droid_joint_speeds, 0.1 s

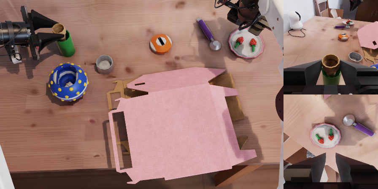R joints 7 135 128 -70 16 44, 509 -277 118, 24 -22 -95, 63 78 -2, 20. L joints 9 138 112 -47 68 -106, 521 232 111, 26 -90 -36, -96 -28 1, 34. Camera -2 29 885, 39 -2 -92, -4 -100 0

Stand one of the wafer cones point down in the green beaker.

[0.00, 0.00, 0.00, 0.00, 0.00, 0.00, 0.77, 0.00, 0.01, -0.01, 0.05, 0.00, -0.04, 0.63]
